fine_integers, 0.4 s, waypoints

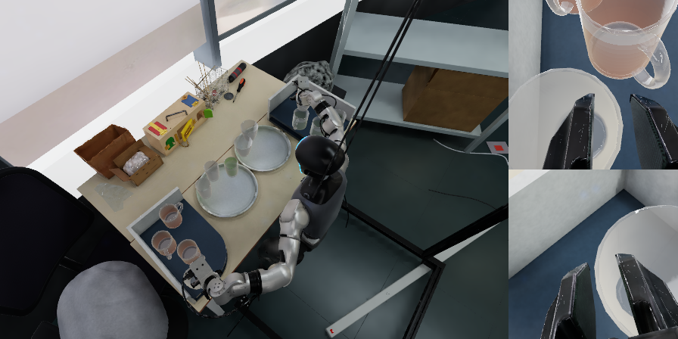R 378 -425 144, 59 -49 -64, -50 -85 18, 18. L 145 455 147, 77 -6 -64, -13 -99 -7, 21. Camera -148 498 1164, 34 -39 -85, -76 -65 0
37766,-42502,14422,24769,-5645,10687,1803,14499,45507,14653,-28256,2354,-13332,2117

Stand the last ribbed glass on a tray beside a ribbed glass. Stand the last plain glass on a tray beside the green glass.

37789,-42511,14204,24771,-5602,10693,0,14446,45560,14188,-28264,2277,-13273,0
